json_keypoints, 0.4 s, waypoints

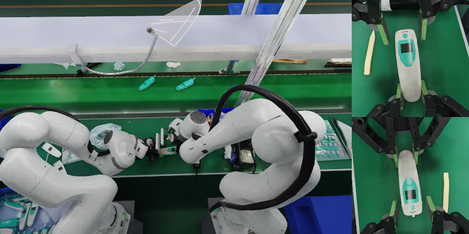R 332 -35 58, 0 26 -97, 100 9 2, 52. L 324 49 16, 5 -65 -76, -100 -8 0, 32. Camera -97 -8 1145, 50 -3 -87, -3 -100 1
{"right": {"points": [332.4, -66.2, 173.9, 296.0, -38.2, 57.3, 367.7, -32.0, 58.7]}, "left": {"points": [317.9, 126.9, 107.9, 298.1, 47.2, 16.5, 350.2, 51.6, 16.4]}}

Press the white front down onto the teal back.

{"right": {"points": [331.6, -67.0, 176.3, 295.2, -39.2, 59.7, 366.5, -33.0, 60.9]}, "left": {"points": [318.0, 126.9, 107.9, 314.3, 48.5, 16.6, 334.3, 50.1, 16.6]}}
